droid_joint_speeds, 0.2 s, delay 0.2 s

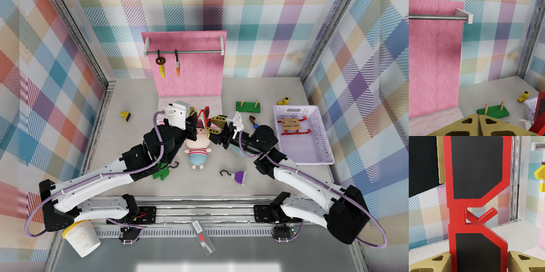R joints 40 61 36 32 -25 5, 235 -19 333, 43 90 11, 90 -43 -3, 33. L joints -62 63 60 0 -37 -8, 254 37 394, 90 -44 -5, -43 -90 12, 0. Camera -161 1 954, 50 0 -87, -1 -100 -1

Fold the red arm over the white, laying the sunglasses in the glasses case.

[0.00, 0.00, 0.00, 0.00, 0.00, 0.00, 1.00, -0.04, 0.02, -0.06, 0.10, -0.05, 0.00, 1.00]
